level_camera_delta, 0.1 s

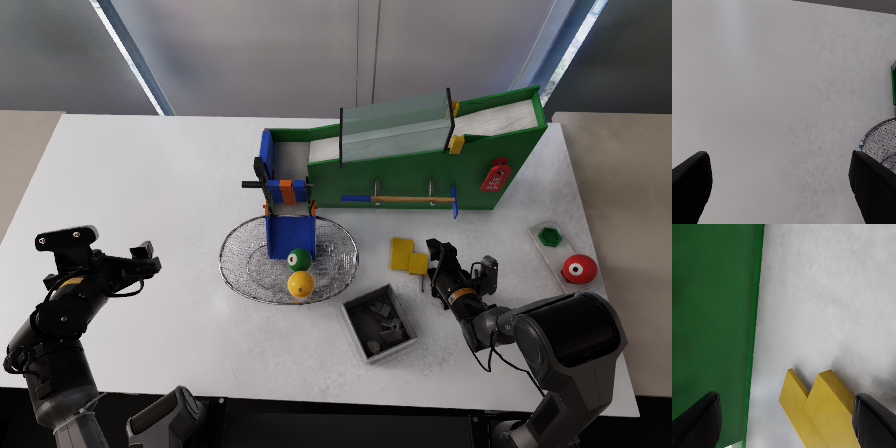R 196 822 336, -21 51 83, 13 86 -50, 75. L -375 609 264, -13 64 76, 99 0 16, 81. Camera 875, -2 89 46, 100 2 0

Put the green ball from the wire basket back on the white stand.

R501498493500500500500 L500500500500500500500
